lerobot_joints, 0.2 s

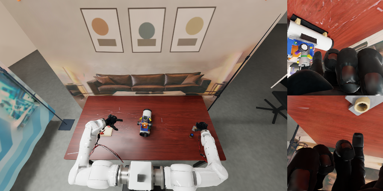R joints -80 -29 59 -59 -34 -5 -18, 482 -549 74, 16 30 -94, -88 47 0, 38, tips -58 -130 168, -30 -174 164, -30 -151 102, -14 -149 95, -2 -130 70. L joints 94 -43 -102 -112 34 -37 -43, 412 254 246, -14 -40 -91, 94 -34 0, 73, tips -57 113 204, -35 196 198, -1 133 118, 2 131 100, 14 126 83. Camera -71 -30 1282, 63 4 -77, 4 -100 -2
{"right_j1.pos": -80.3, "right_j2.pos": -28.8, "right_j3.pos": 59.1, "right_j4.pos": -59.4, "right_j5.pos": -34.3, "right_j6.pos": -5.0, "right_j7.pos": -18.0, "right_grip.pos": 40, "right_thumb_x.pos": -58.3, "right_thumb_y.pos": -130.1, "right_thumb_z.pos": 167.6, "right_index_x.pos": -29.6, "right_index_y.pos": -173.6, "right_index_z.pos": 164.2, "right_middle_x.pos": -30.2, "right_middle_y.pos": -150.7, "right_middle_z.pos": 101.8, "right_ring_x.pos": -13.8, "right_ring_y.pos": -149.1, "right_ring_z.pos": 95.1, "right_little_x.pos": -2.5, "right_little_y.pos": -130.1, "right_little_z.pos": 69.8, "left_j1.pos": 93.6, "left_j2.pos": -43.1, "left_j3.pos": -101.6, "left_j4.pos": -112.4, "left_j5.pos": 33.8, "left_j6.pos": -36.9, "left_j7.pos": -42.8, "left_grip.pos": 79, "left_thumb_x.pos": -57.1, "left_thumb_y.pos": 112.6, "left_thumb_z.pos": 203.8, "left_index_x.pos": -34.6, "left_index_y.pos": 196.2, "left_index_z.pos": 198.4, "left_middle_x.pos": -0.9, "left_middle_y.pos": 133.1, "left_middle_z.pos": 117.8, "left_ring_x.pos": 2.3, "left_ring_y.pos": 131.3, "left_ring_z.pos": 99.7, "left_little_x.pos": 14.2, "left_little_y.pos": 125.9, "left_little_z.pos": 83.2}

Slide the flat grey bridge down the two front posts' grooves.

{"right_j1.pos": -77.1, "right_j2.pos": -31.7, "right_j3.pos": 58.5, "right_j4.pos": -53.5, "right_j5.pos": -35.7, "right_j6.pos": -5.9, "right_j7.pos": -18.5, "right_grip.pos": 41, "right_thumb_x.pos": -58.3, "right_thumb_y.pos": -130.0, "right_thumb_z.pos": 167.6, "right_index_x.pos": -29.6, "right_index_y.pos": -173.5, "right_index_z.pos": 164.2, "right_middle_x.pos": -30.2, "right_middle_y.pos": -150.7, "right_middle_z.pos": 101.8, "right_ring_x.pos": -13.8, "right_ring_y.pos": -149.1, "right_ring_z.pos": 95.1, "right_little_x.pos": -2.6, "right_little_y.pos": -130.1, "right_little_z.pos": 69.5, "left_j1.pos": 93.6, "left_j2.pos": -43.1, "left_j3.pos": -101.6, "left_j4.pos": -112.4, "left_j5.pos": 33.8, "left_j6.pos": -36.9, "left_j7.pos": -42.8, "left_grip.pos": 81, "left_thumb_x.pos": -56.5, "left_thumb_y.pos": 113.0, "left_thumb_z.pos": 203.9, "left_index_x.pos": -34.0, "left_index_y.pos": 195.6, "left_index_z.pos": 198.4, "left_middle_x.pos": -0.9, "left_middle_y.pos": 133.1, "left_middle_z.pos": 117.8, "left_ring_x.pos": 2.2, "left_ring_y.pos": 131.4, "left_ring_z.pos": 99.6, "left_little_x.pos": 14.3, "left_little_y.pos": 125.8, "left_little_z.pos": 83.4}
